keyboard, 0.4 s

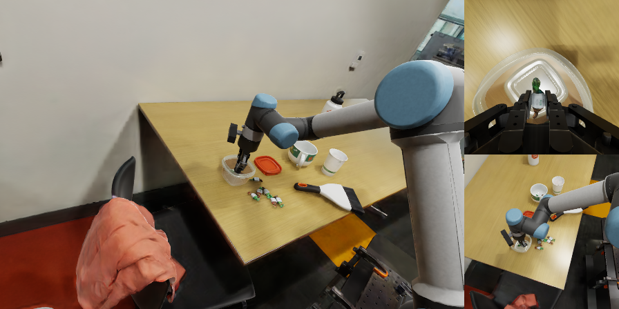R 206 611 808, 0 100 0, 7 0 100, 18. Camera 661, 17 56 81, 96 -29 0

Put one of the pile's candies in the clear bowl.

> d3 r38 s2 e4 z11
